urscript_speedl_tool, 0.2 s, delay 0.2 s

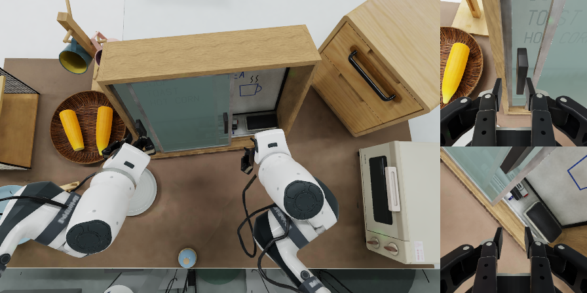R 110 715 113, -12 91 40, 56 -27 78, 32. L -229 676 129, -6 77 64, 99 -1 11, 33. Camera 891, 2 99 15, 100 -2 0

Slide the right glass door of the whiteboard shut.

speedl(in_tool([0.057, -0.022, -0.022, -0.14, 0.15, 0.65]), a=5) # right
rq_move(163) # right
speedl(in_tool([-0.007, -0.001, -0.128, 0.01, -0.46, 0.00]), a=5) # left
rq_move(7) # left
